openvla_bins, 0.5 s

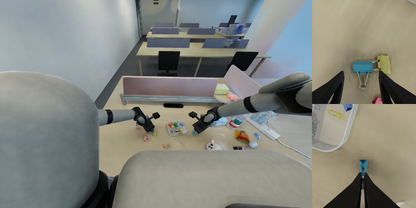R 295 192 688, -9 58 81, 87 -35 35, 4. L -40 184 723, 30 56 77, 52 58 -63, 49. Base. Camera 689, 0 -71 -71

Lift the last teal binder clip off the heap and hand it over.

129 139 137 127 129 128 1 130 136 139 129 127 128 123 128 128 128
